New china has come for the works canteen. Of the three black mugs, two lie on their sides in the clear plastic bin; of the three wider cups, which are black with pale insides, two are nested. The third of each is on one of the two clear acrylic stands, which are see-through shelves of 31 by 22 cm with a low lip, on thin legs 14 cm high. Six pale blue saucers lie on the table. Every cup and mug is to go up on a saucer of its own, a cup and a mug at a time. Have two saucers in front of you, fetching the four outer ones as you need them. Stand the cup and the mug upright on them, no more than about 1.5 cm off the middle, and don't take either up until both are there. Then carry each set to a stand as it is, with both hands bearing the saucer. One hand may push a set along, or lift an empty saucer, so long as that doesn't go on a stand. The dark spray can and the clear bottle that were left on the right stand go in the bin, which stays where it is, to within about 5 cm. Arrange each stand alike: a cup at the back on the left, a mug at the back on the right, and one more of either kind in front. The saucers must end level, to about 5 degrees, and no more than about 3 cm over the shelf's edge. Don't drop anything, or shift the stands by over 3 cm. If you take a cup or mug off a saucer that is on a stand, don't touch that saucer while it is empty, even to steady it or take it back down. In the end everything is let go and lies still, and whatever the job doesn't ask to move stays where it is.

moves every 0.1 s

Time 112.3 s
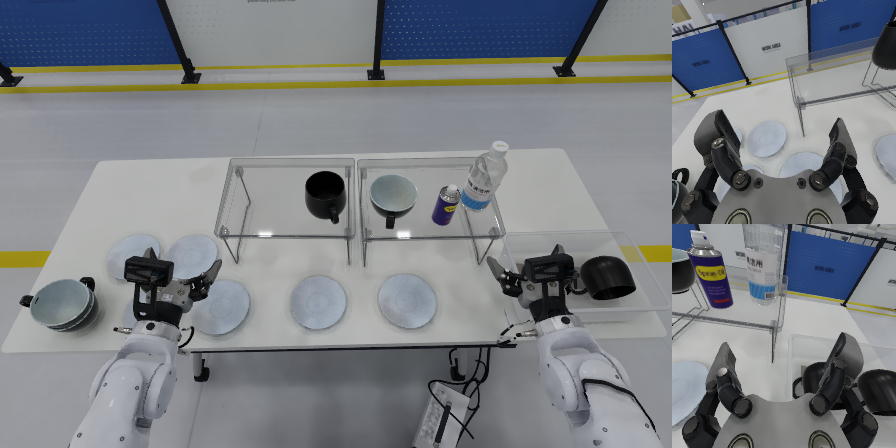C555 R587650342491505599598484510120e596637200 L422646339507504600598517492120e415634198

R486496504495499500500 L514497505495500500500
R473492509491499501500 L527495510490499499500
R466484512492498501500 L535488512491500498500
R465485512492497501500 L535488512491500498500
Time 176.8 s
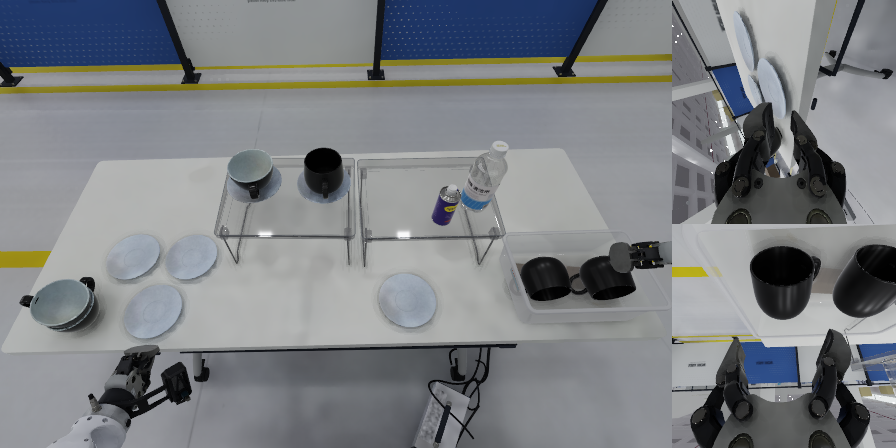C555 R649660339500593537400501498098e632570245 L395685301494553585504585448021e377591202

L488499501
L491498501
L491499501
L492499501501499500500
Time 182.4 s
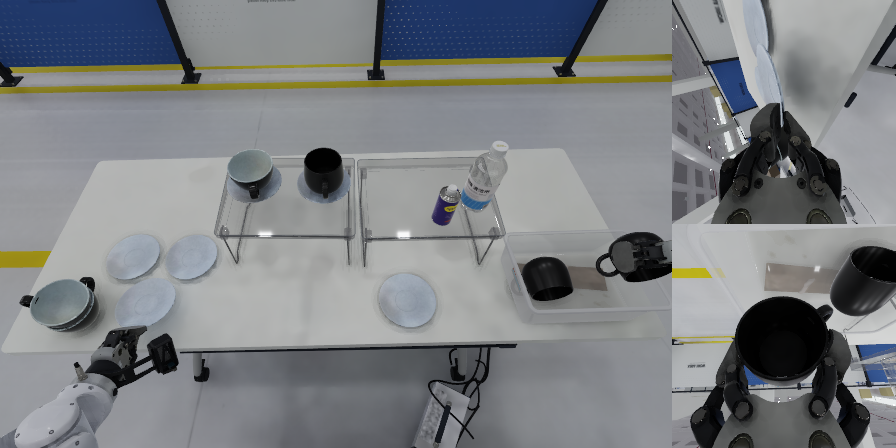C555 R649658338500593536400501497098e630564247 L388679312492553585506585448003e377590205

R499498502
hold
R491497499502506504490 L511500500500501500497
R482496496504513508490 L521500500500502500497
R476497494504515510490 L530501500500503499497
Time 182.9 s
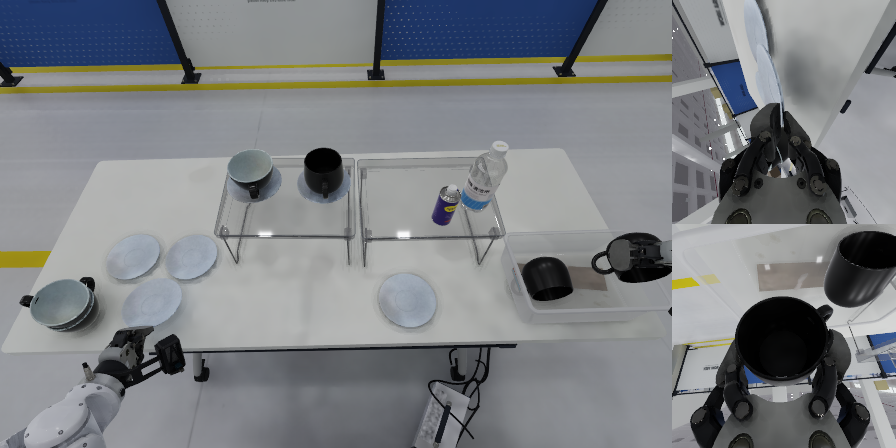C555 R646657337498592539401494511098e632564242 L393680312493553585505585447003e377592204

R473496495504515511490 L530501500500504499497
R473495496505515511490 L531500501500504499497
R474494496505515511490 L530500501500503500497
R474495495504515511490 L531499501500503500497
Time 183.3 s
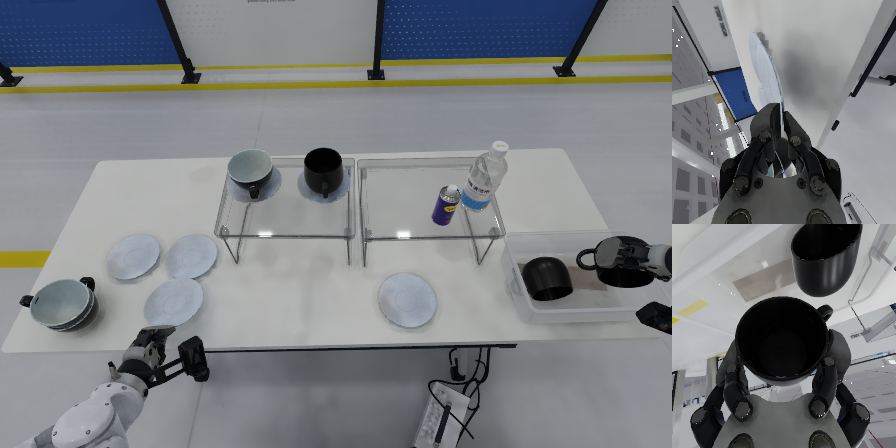C555 R636655335494589545408477533098e636567234 L404680312497553585503585447003e379597204

R474494495505515511490 L531500501500504499497
R473495495505515511490 L531500501500504499497
R473495495504515511490 L530500501500503500497
R473494495504514511490 L531499501501504500497
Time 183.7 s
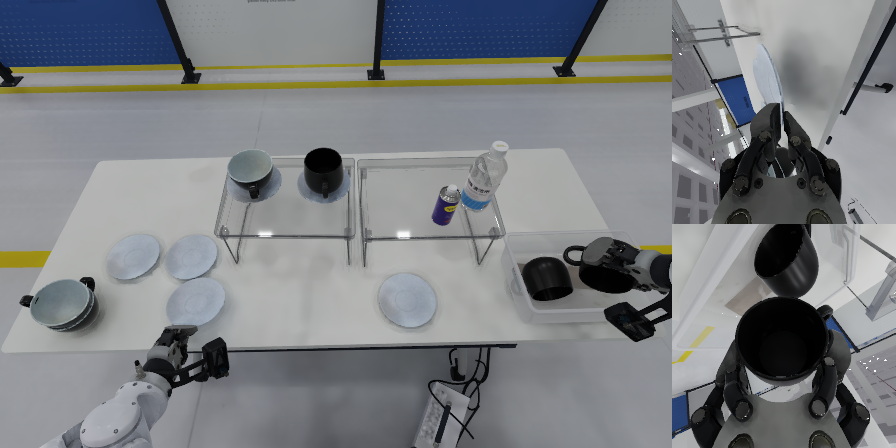C555 R627654332492585552424461552098e638570226 L416680313501553585500585447003e382602204

R475494495505514510490 L531499501501504500497
R475495495505515510490 L530500501500503500497
R473496494504515511490 L531500501500503499497
R473496493504515511490 L531499501500504499497
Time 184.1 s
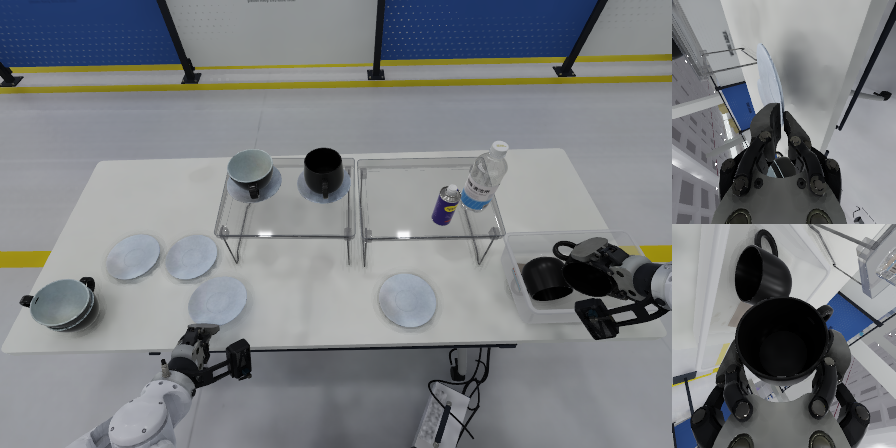C555 R617652330492580559445447565098e639574220 L428680313504553585498585447003e385608204

R474497493504515510490 L531499501500504500497
R474497493503514510490 L531499501500504500497
R473498493503513511490 L531499500500504499497
R474500494504513512490 L530499501501503499497
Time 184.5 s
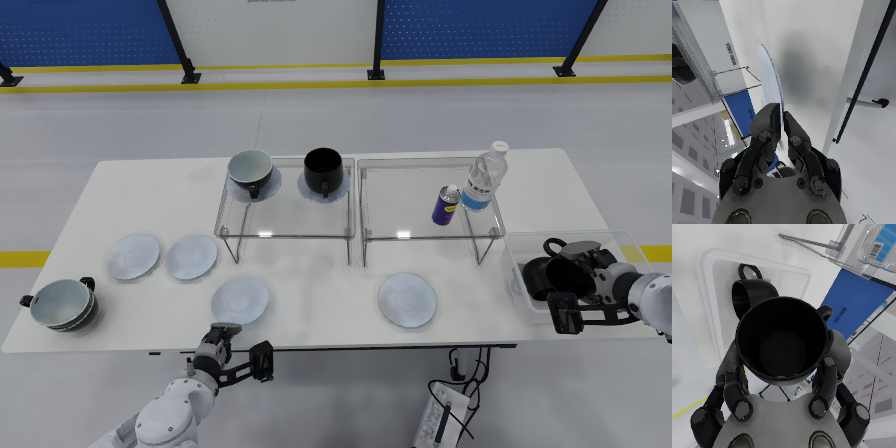C555 R608650328494576565471436571098e639575218 L439680314509553584496585447003e388614205

R474502494503513513490 L530500501501503500497
R473503495502513513490 L531500500500504500497
R473503496502512513490 L530500501500504500497
R473505497502511514490 L531499501500503500497
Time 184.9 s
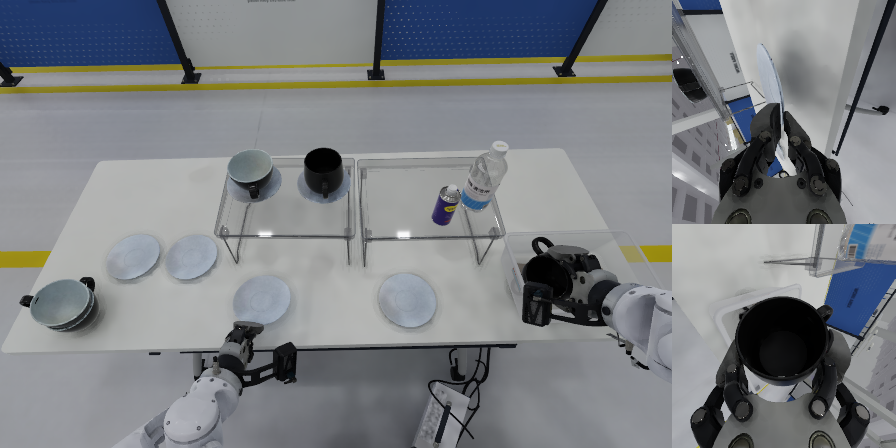C555 R598650327492571570499430572098e639574220 L451681314512553584493585447003e393620207

R473507497501511515490 L530500501500503500497
R473508498501510516490 L530499500500504499497
R474509499501509516490 L530499501500504500497
R474510500501509516490 L530500501501504500497
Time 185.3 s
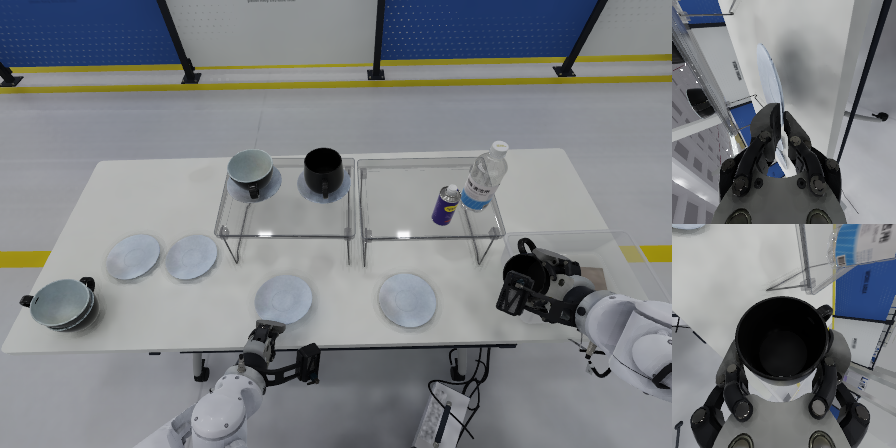C555 R588653327487568573528432568098e638572227 L463681315516553583491585448003e399625210

R473511501501508516490e497505516 L530500501501503500497
R473511501501507517490e497508514 L530501500500503500497
R475511502502507518490 L531500500500504500497
R476511503502507517490 L526507500500504500497
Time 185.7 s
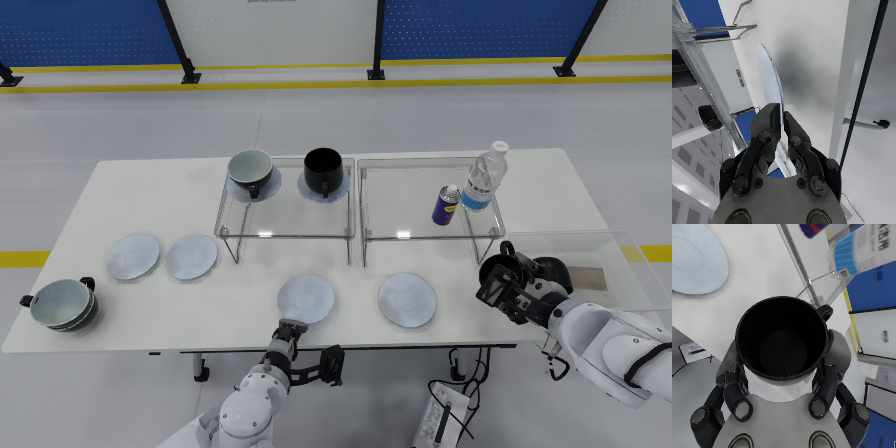C555 R577656328479562576552441562098e636574234 L474681315520553582489585448003e405629212

R476512503501508517490 L523513501
R475511503501508517490 L514517500
R476511503502507517490 L508517500
R476511503502507517490 L502518500
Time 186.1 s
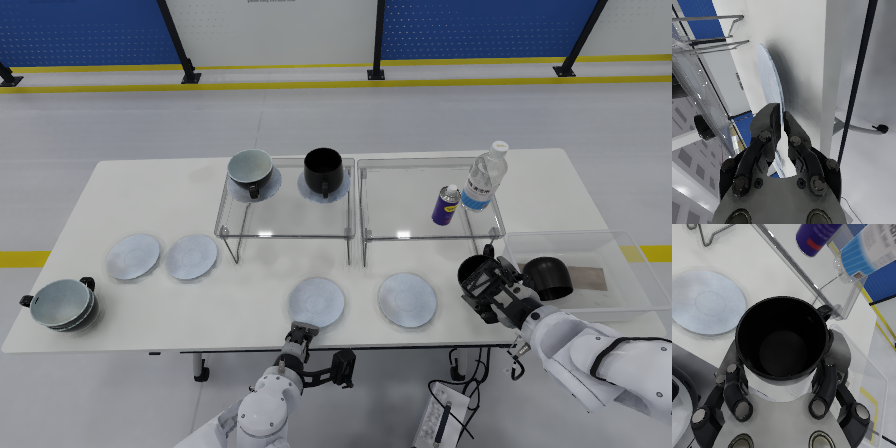C555 R568660329474555579570455555098e633577241 L479687315521553582489585448003e409632214

R476512503501508517490 L502517499
R475511503501507518490 L501509496499501501519
R476511503502507518490 L500503492499501501519
R487507502501504510490 L501499494500501500514
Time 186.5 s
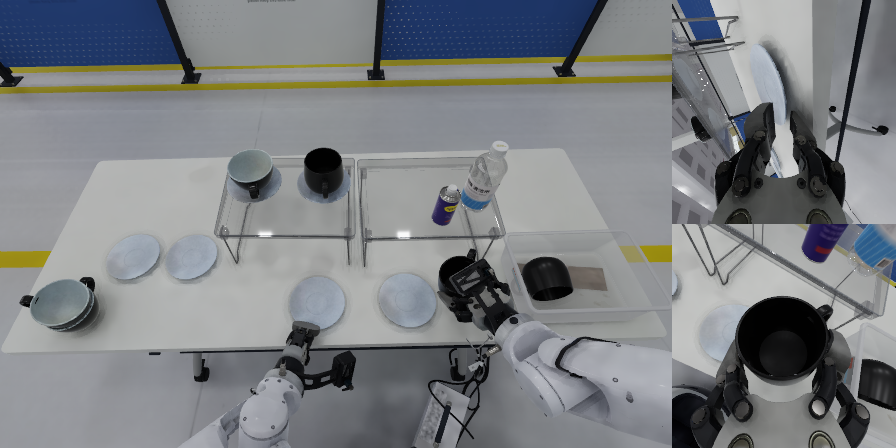C555 R558664331469546583586476545098e629585248 L479690315521552583488585449020e409633214

R487506501501504508490 L501500497
R486505503502505511490 L501501498
R483507501501504511490e493521501 L501501498
R492505501500503506490 L501501498
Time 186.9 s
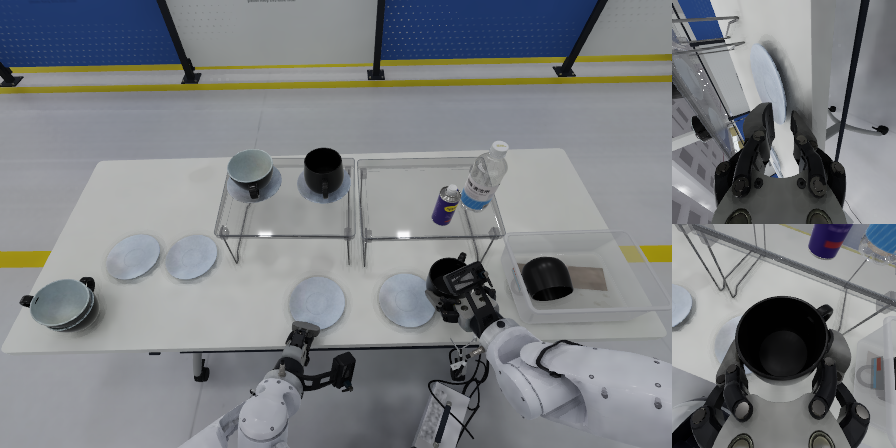C555 R553667332469542586591487539098e626590249 L479690314521552583488585449021e409632213

R493502501501502505490 L501501498
R493502502501502505490 L502501498
R492503500501502505490
R492502500501502505490
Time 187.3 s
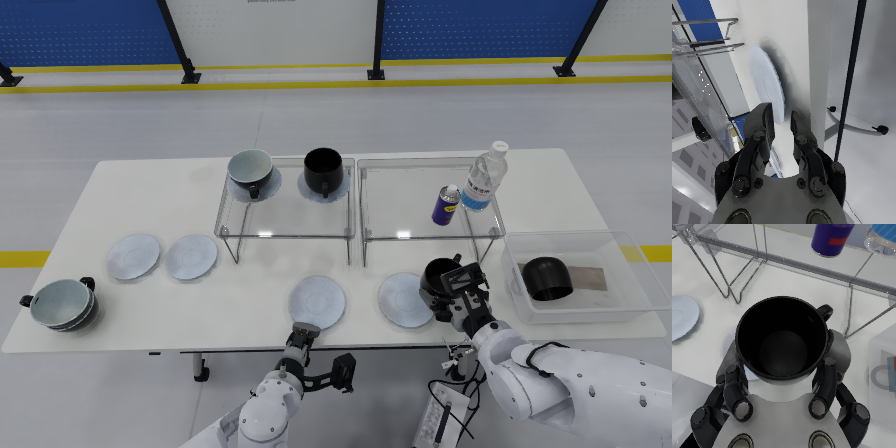C555 R550668332469539587593494536098e625595250 L479690314521553582488585449021e409632213

R492503501501502505490
R493503501501502505490
R494502501501502505490
R497501500
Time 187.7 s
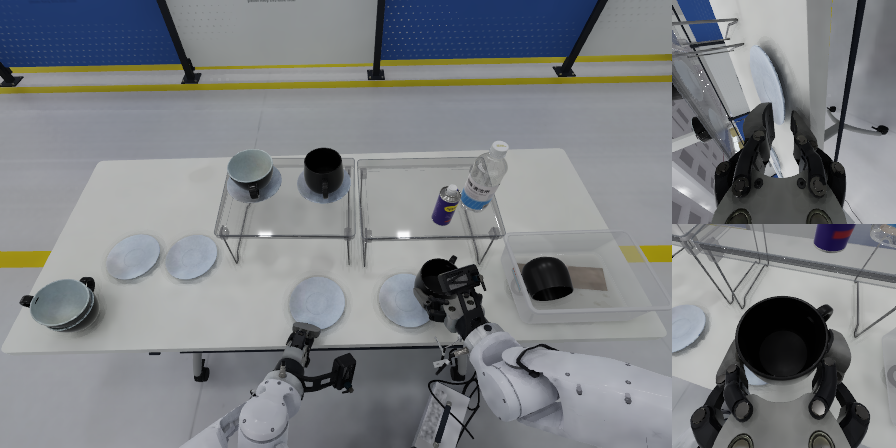C555 R548669333469536588594499533098e623597250 L479690314521553582488585449021e409632213

hold
hold
hold
hold
hold
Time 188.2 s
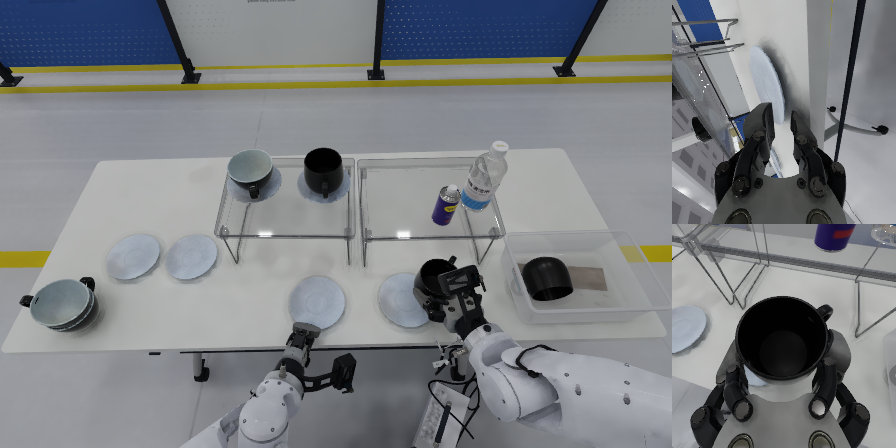C555 R548669333469536588594500533098e622598251 L479690314521553582488585449021e408632213

hold
R490503501 L497495492
R481507502502500500490 L495491484
R478510502 L489482481500499499500
R481513502501500500490 L486475481501497498500
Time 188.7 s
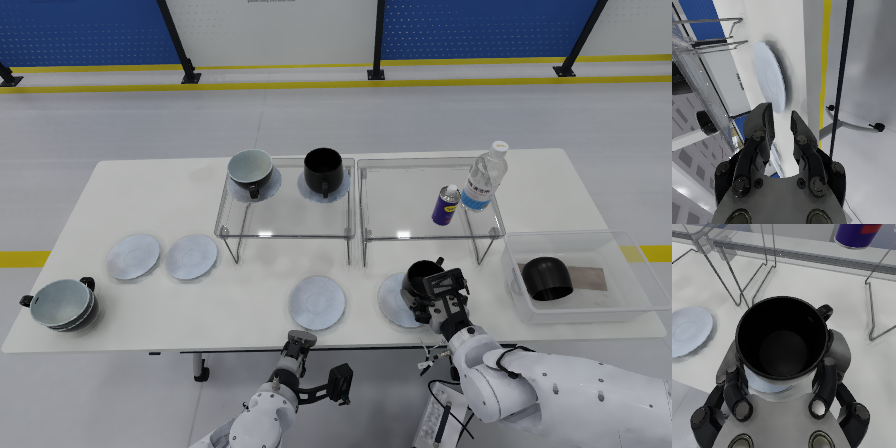C555 R540672333469534589594500533098e618602253 L477685308521552583489585449021e405630209

R487509503 L489479488501497498500
R489513502501500500490 L484489495502494495507
R490519502 L474493502503489493507
R493522500 L468496503503487493509
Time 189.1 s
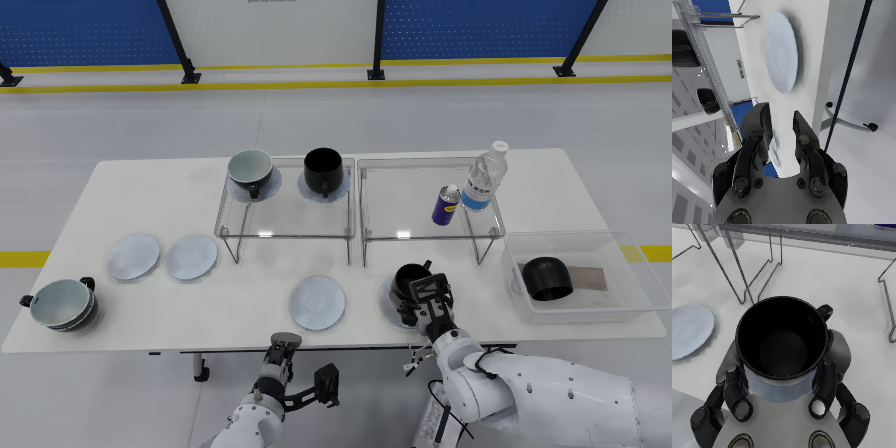C555 R535677334468532589594499534098e613608255 L469680306516548587502588452029e401626204

R498520500 L469495503503487492506
R501511501e495510496 L469497503503488492509
R500504500e499506496 L469496504504488492506
R500500500501501500523 L468497504503487492508
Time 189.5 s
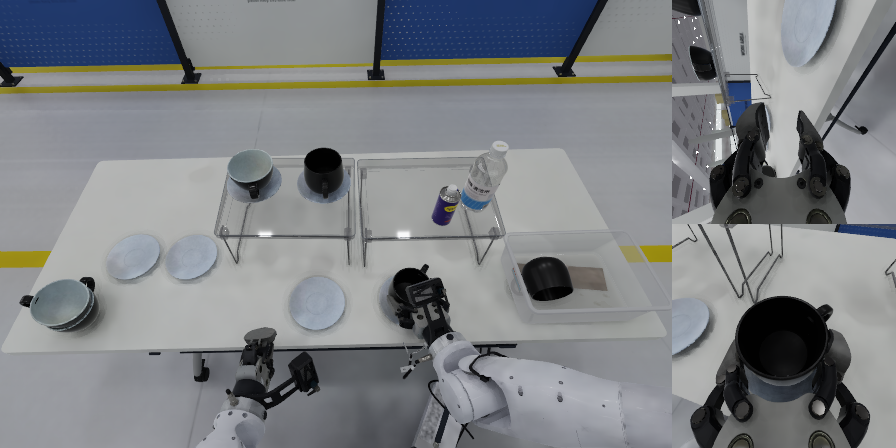C555 R535681334469532589594499533099e611611255 L457677307505541591521589459039e400625199

R500500500501500500523 L469497503503487492506
R500501499500500500519 L469497503504487492509
R501503499 L468497503503488492506
R501503499 L469497503503488492508
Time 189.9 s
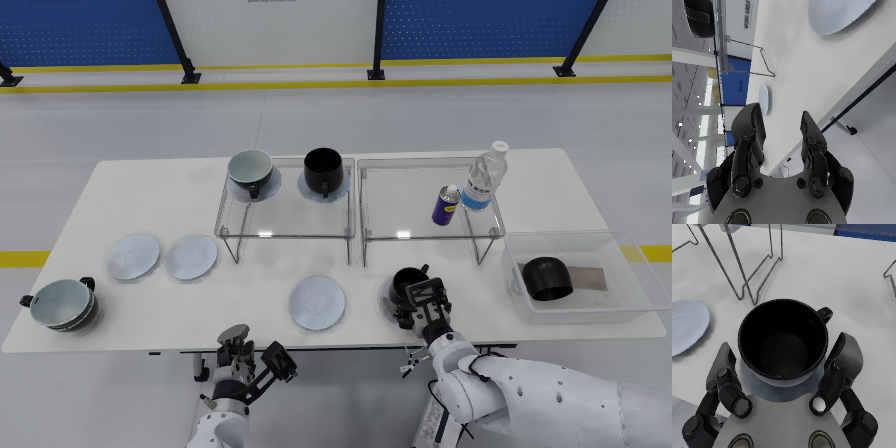C555 R535681334469531590594499533119e611611255 L447676307495537593537587467048e400624196

R501502499 L469496504504487492506
L469497503503487492508
L469496503503488492506
L469495504504488492509
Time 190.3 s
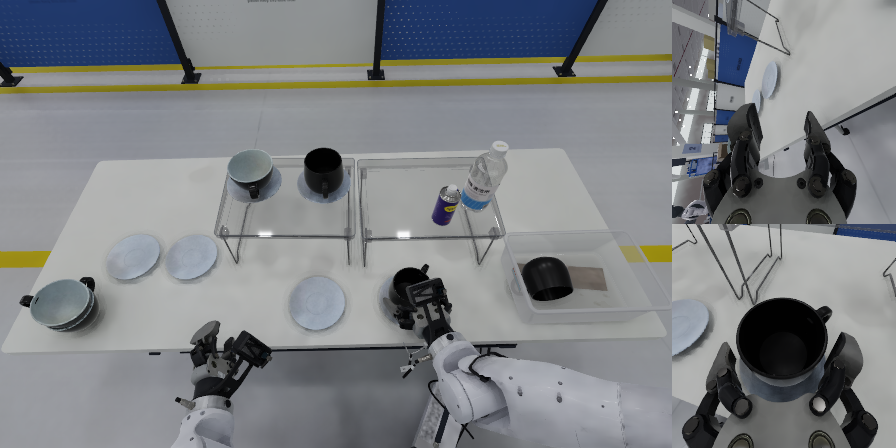C555 R535681334469531590594499533119e611611254 L433674308481533593554582482059e400623193

L470496504504487492506e507503491
L470496503504487491508e508504492
L469496503504487491506
L468496503503487492508
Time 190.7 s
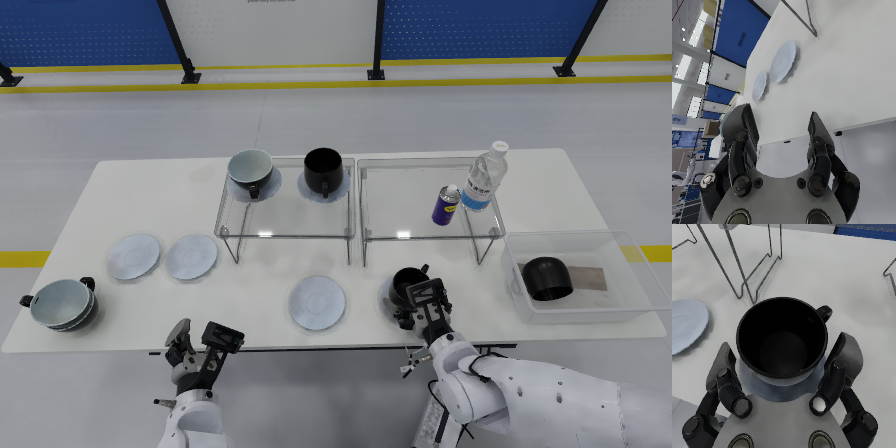C555 R535681334469531590594499533119e611611254 L423673309470531590565576496068e403624191

L469496503503487492506
L469495504504487492508
L469495504504487492506
L469495503504487492509
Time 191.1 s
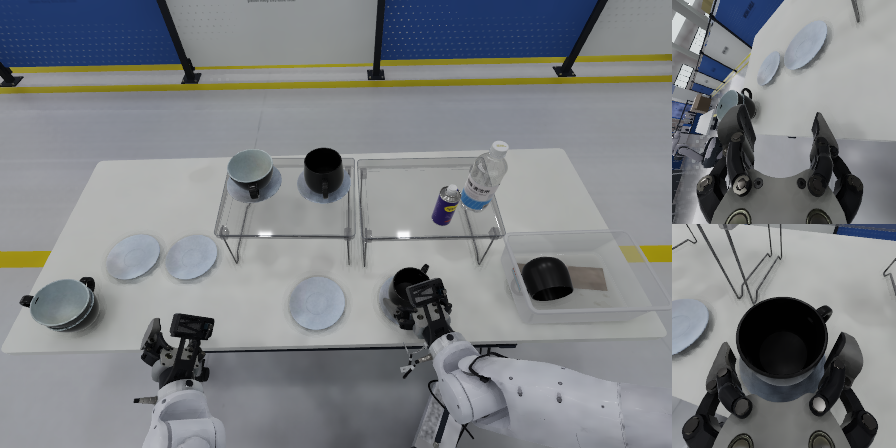C555 R535681334469531590594499533119e611611254 L409671310456531584574566514079e405626190

L469494504504488492506
L469494504504488491508e514509497
L468493504505487492506e518511497
L468495502504486492509
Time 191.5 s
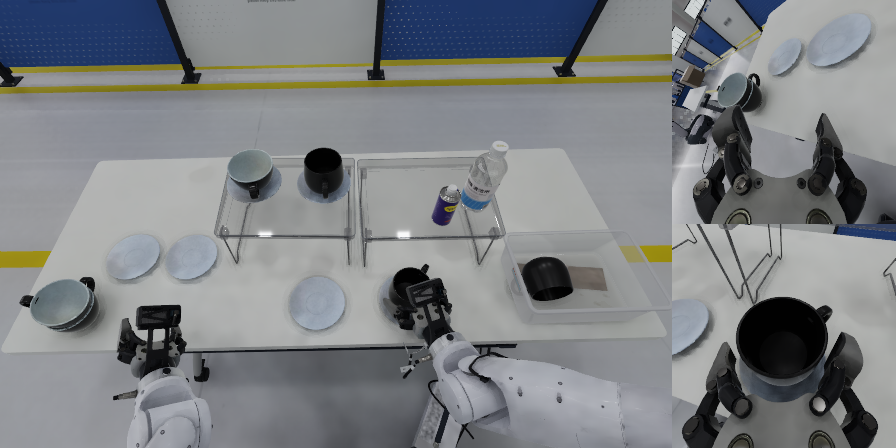C555 R535681334469531590594499533119e611611254 L398669311446533577577556531090e410629189

L468495503504487491506
L469493504505487491508
L468493504504487492506e517511507
L469495504504487492508e519513509
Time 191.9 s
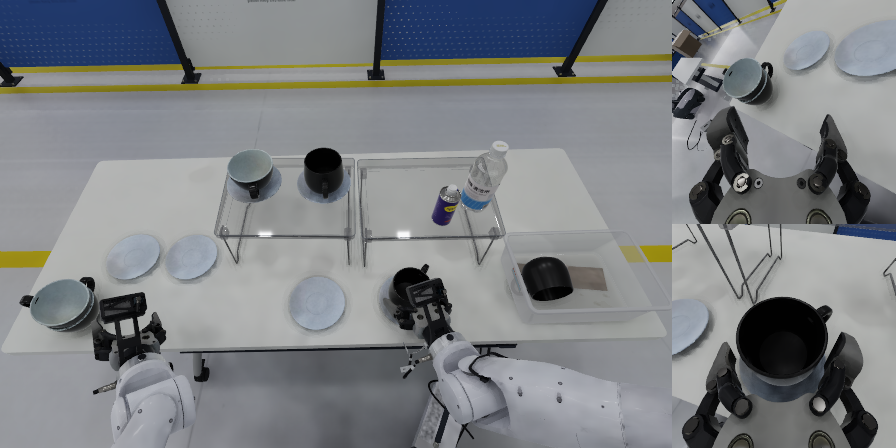C555 R535681334469531590594499533119e611611254 L386668312437536569576544547100e415632192

L468495503505486491506
L468495503504486491508
L469493503504487492506
L481495502503492495500e512507510
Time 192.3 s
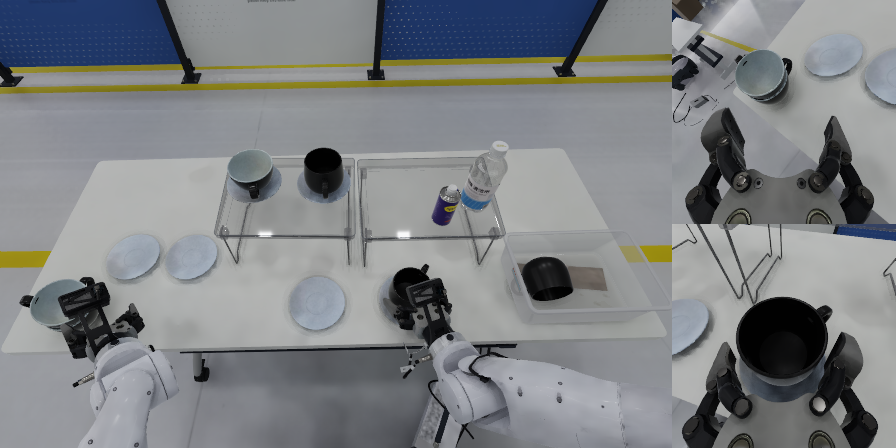C555 R535681334469531590594499533119e611611254 L375666313430540559571532562109e418635197

L483497502502493496506e514507510
L481498501502492494505
L480495502503492495500
L488497501502495497500
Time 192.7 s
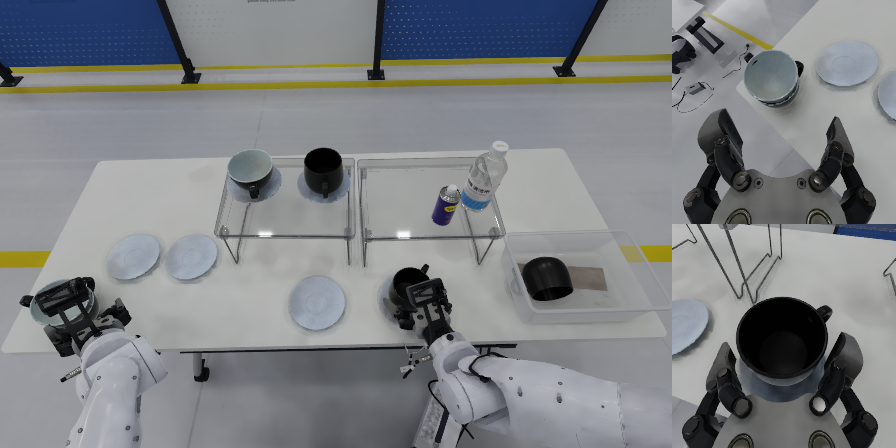C555 R535681334469531590594499533119e611611254 L369665313427543554567526570114e422637201

L491499501501496497506
L490499501501495497506e509504509
L489498501502495497500e511505509
L491499501502496497500
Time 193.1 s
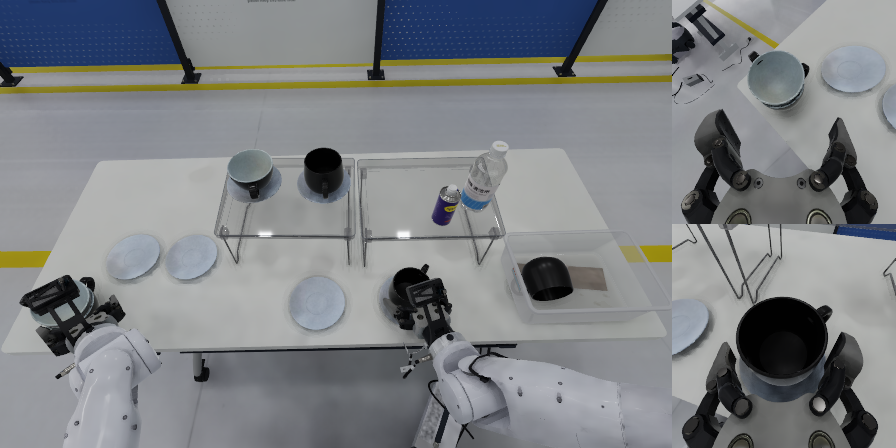C555 R535681334469531590594499533119e611611254 L365664313426545550564522574119e424639204

L491498501501497498500
L491498501501497498500
L491498501501496498500
L494499500501497498500e505502506
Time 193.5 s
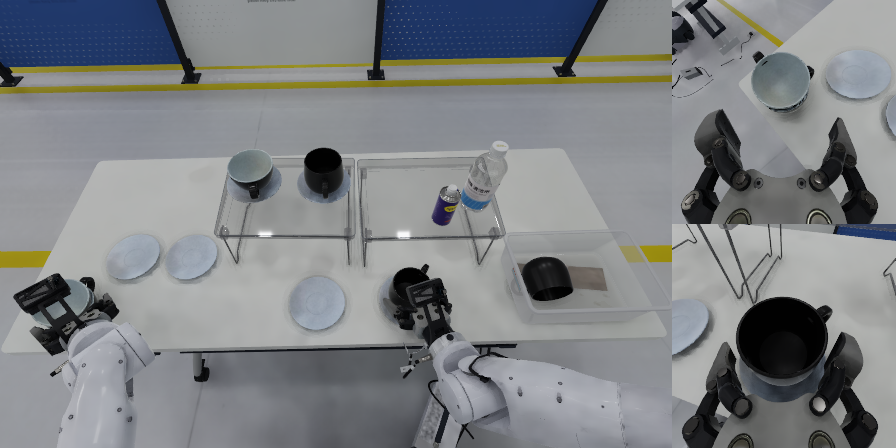C555 R535681334469531590594499533119e611611254 L363664314426546548561519576119e424639206

L497499500e505502503
L498499500
L498498500
L498499500
hold
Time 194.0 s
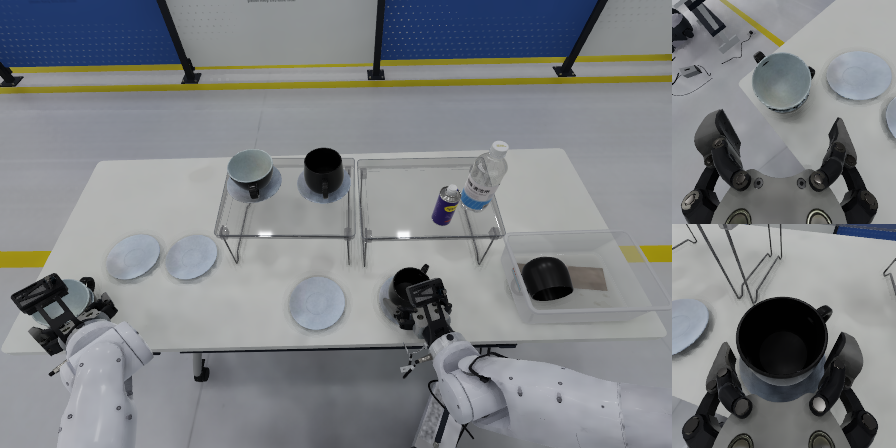C555 R535681334469531590594499533119e611611254 L362664314425547548561519577119e425639207

hold
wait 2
R502496491 L493504504
R505491482 L486508508502501498500
R506488475 L482510510502500498500
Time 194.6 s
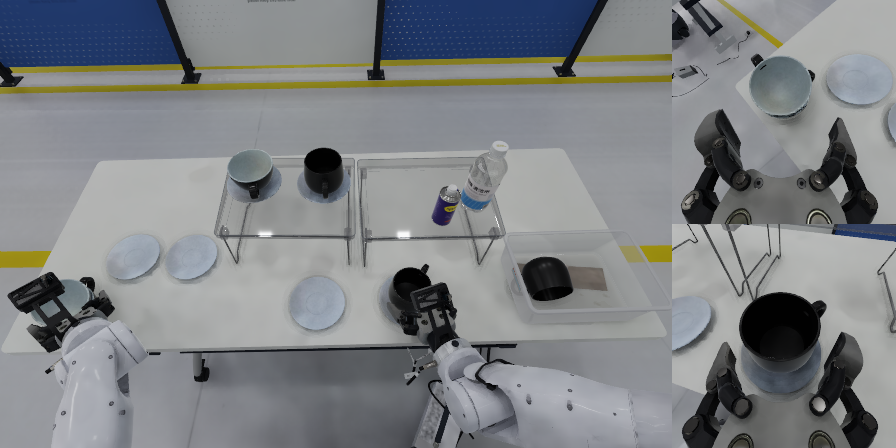C555 R537680331470532590595499532119e613610253 L360666315427547549562517577119e425639208

R506487474 L480510510501500498500
R508481476499499500500 L483511511
R510476477498500500500 L482510509501499499500
R506481488 L490507506
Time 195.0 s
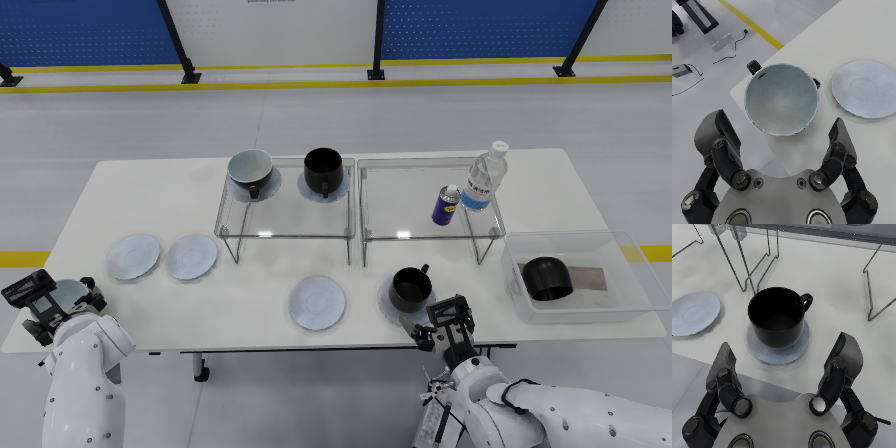C555 R542673321470533589595498532119e621605248 L352670320427547550562514577119e423639213

R504480504497500500488 L493505504
R509475516496500499488 L493505505
R511466523497501499492e512480497 L492506506
R506476516e507489496 L494503504
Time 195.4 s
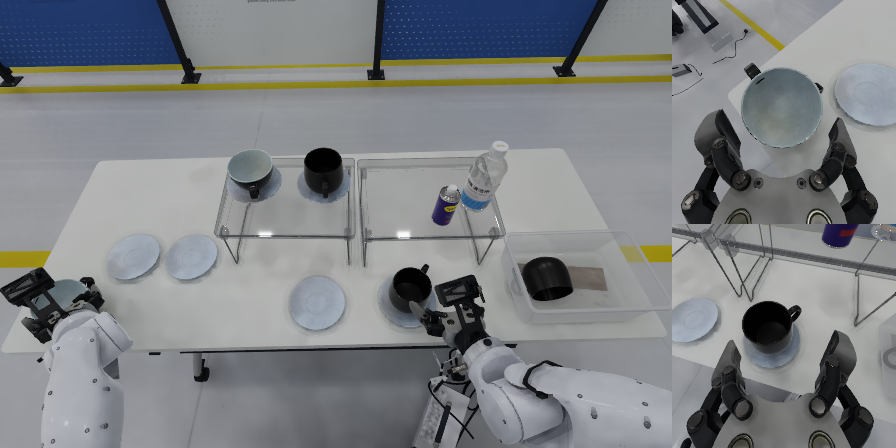C555 R545664325472540587595499531108e626597247 L349672322427547550562514577119e422638217

R505475518498501500490 L494503504
R508474520495501499490 L493505505
R510466526497501499494 L492506506
R505475518 L494504504
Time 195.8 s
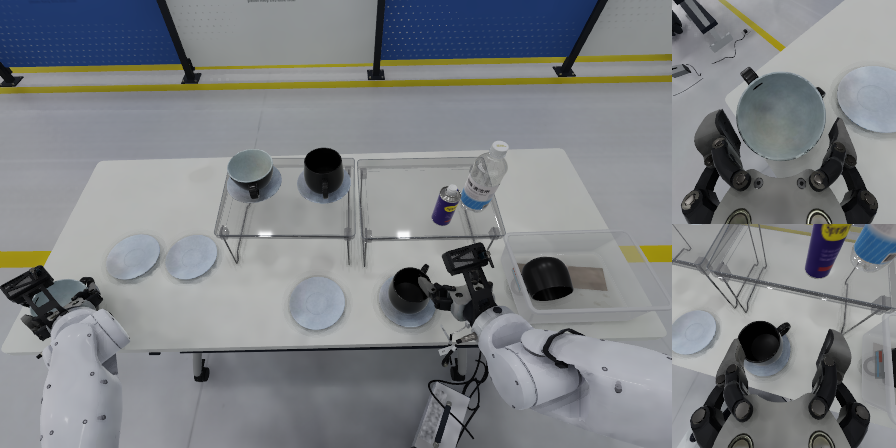C555 R549655333474546585595499530098e628591247 L346674324427547550562514577119e421638219

R506476518498500499489 L497501501
R508475520495501499489
R511466527497501499493
R508476519
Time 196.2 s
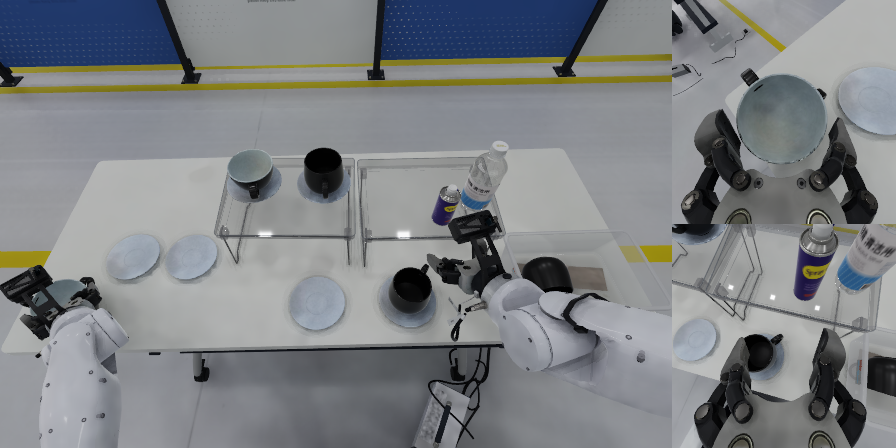C555 R551646340475552582596500530088e628585249 L346674324427547550562514577119e421637219

R509476519498501499490 L500500500500500500460
R510475520495502498490 L500500500500500500460
R512466527497502498493e498492506 L500500500500500500460
R507476519e499497503 L500500500500500500460
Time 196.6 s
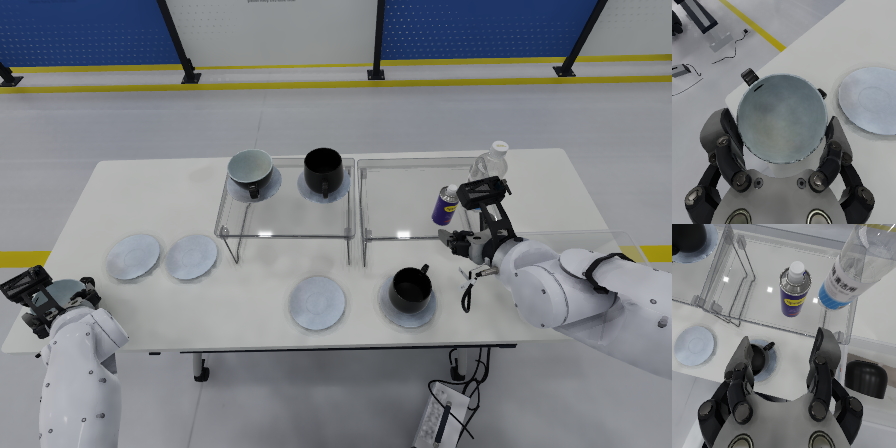C555 R555637347478557579596499528078e628581250 L346674324427547550562514577110e421637219

R508476519499501500493 L500500500500500500460
R509476520496501499493
R508475520498501499495
R503487510
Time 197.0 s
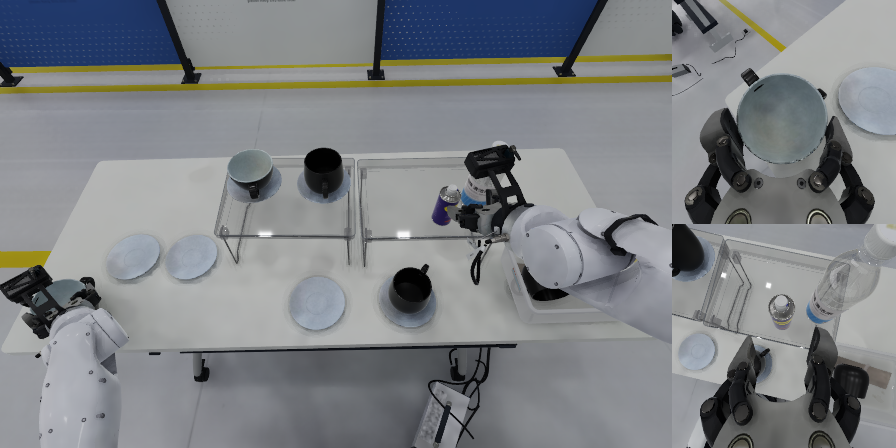C555 R558630353479561576596499527071e627579253 L346674324427547550562514577110e421637219

R501496503
R500498501 L500489500
R500498501 L500481500
R500498501 L499477501
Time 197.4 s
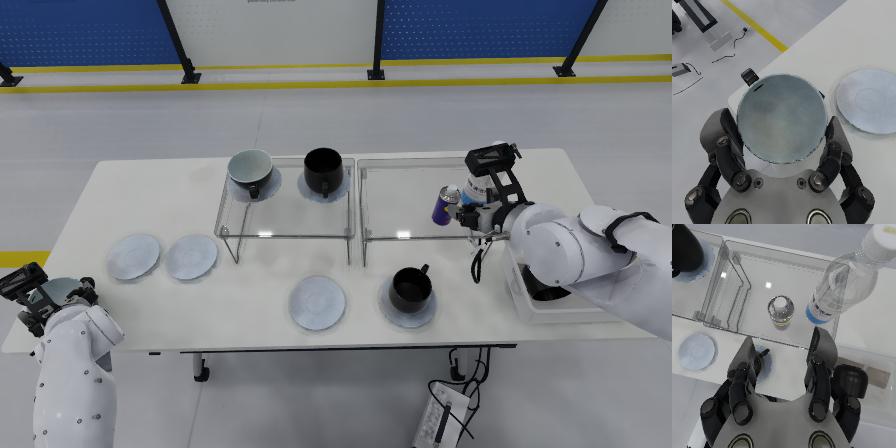C555 R558630354479561576596499527071e627578253 L346670324428548549562514577110e420637219

R500498501 L499480501
L499484500
L499486500
L499488500
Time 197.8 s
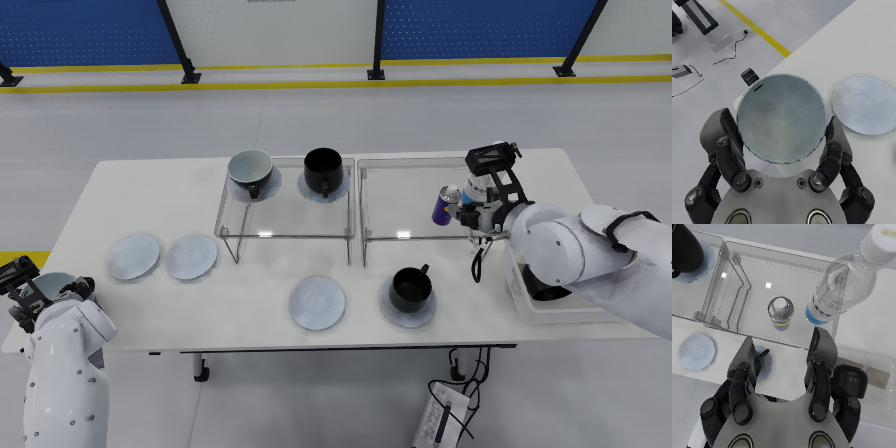C555 R558630354479561576596499527071e627578253 L346665324428548550562514577110e418637218

L499489500
L499489500
L498490500
L498489500
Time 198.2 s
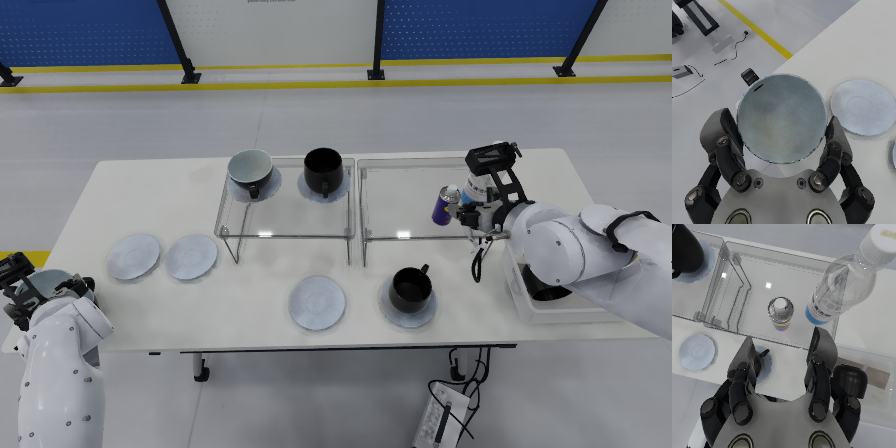C555 R558629354479561576596499527071e627578253 L346662324428548550562514577110e418636218

L498492500
L499495500
L499497500
L499497500
L499498500
L499498500
L499498500
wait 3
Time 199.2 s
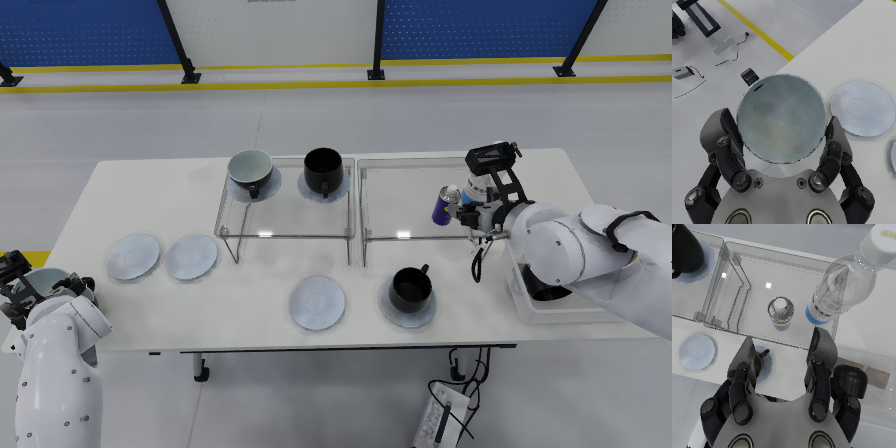C555 R558629354479561576596499527071e626579253 L346660324427548550562514577110e418636218

hold
R497508509 L515500501499504500490
R495516518 L530500501499508499490
R495522522 L540503502499510498490
R499516513500501500500 L525504501499506498490
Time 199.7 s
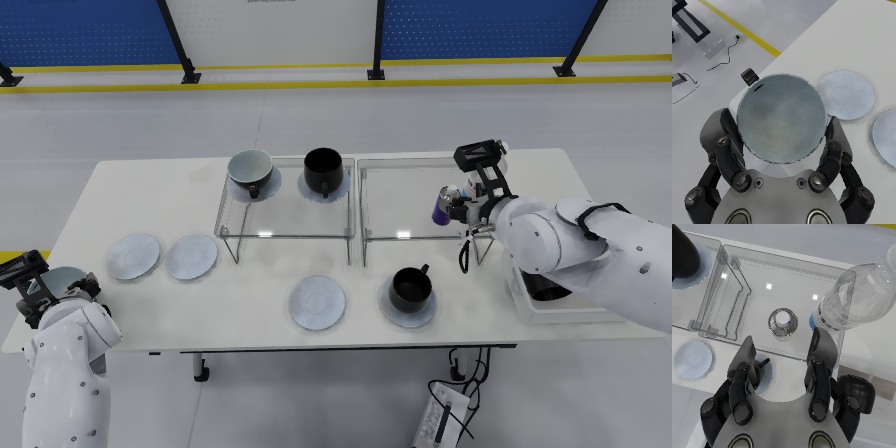C555 R556633360479561577596499528071e623580257 L355660324432548555568514572110e419637214

R499514511 L525504501499506498490
R497515515 L532504501498508499490
R496518517 L541505502498510498490
R499514512 L528504501499507498490
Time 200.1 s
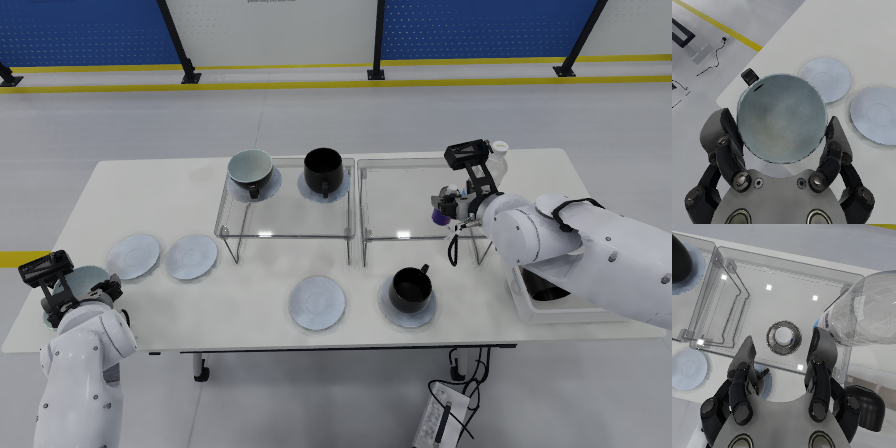C555 R554639366479560577596499527071e619583262 L367661325439551561576514563110e420638210

R500513510 L524504501499506498490
R499512511 L528505501499506499490
R500509507 L534505501499508498490
R501505502 L533505501498508498490
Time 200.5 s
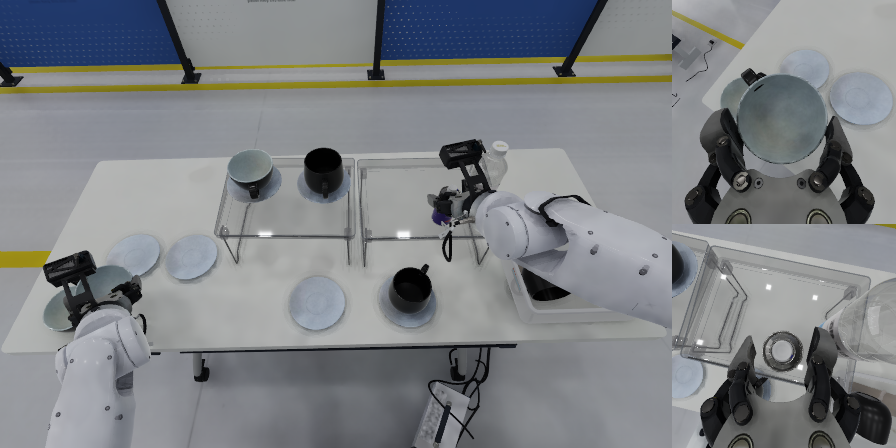C555 R553642370479560577596499527071e616584264 L377661326445552566581513557110e422638207

R501503499500501500460 L531505501498508498490
R500503499500500500460 L532505501499508499490
R499502499500500500460 L535506500499508498490
R500502499500500500460 L539506501498509498490
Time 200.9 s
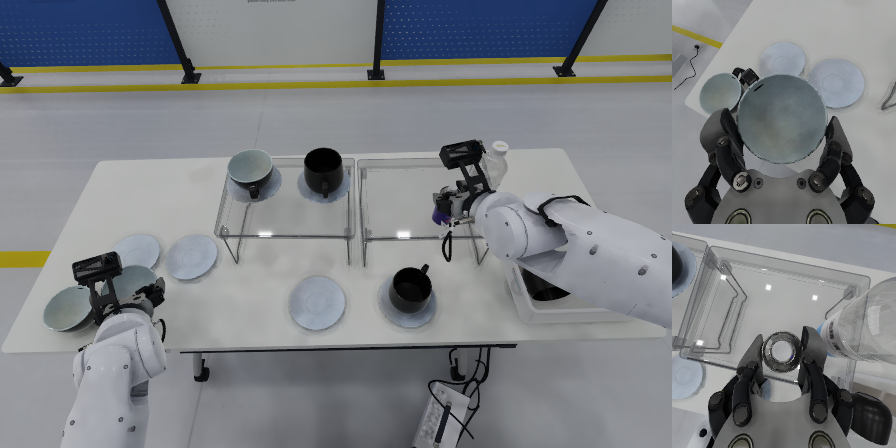C555 R553642370479560577596499526046e616585264 L389663326453554570587513548110e423638204

R500502499500500500460 L540506501498510498490
R500502499499500500460 L528504501499507499490
R500492499 L528505500499506498490
R500482499 L534505501499508498490
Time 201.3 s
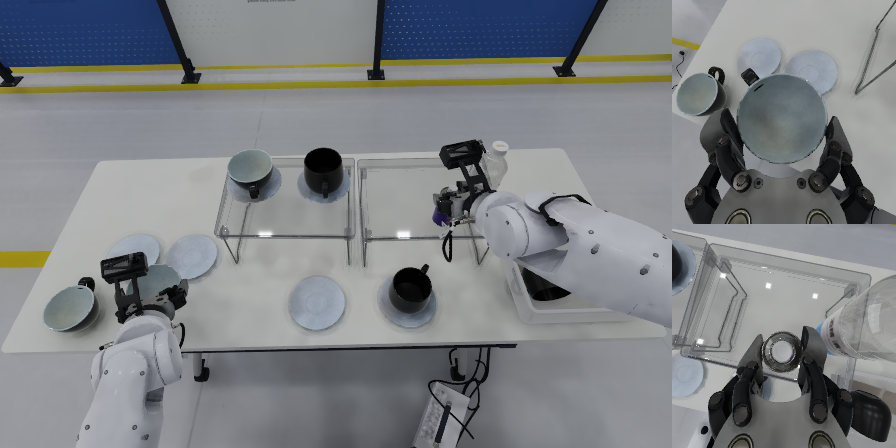C555 R553641369479561576596499526046e616584264 L403664327463556574592512537110e424638203

R500473501 L541506501498510498490
R500477502 L528504500498507498490
R499487502e501502499 L528504500499507498490
R500495501e500504499 L534505501499508498490
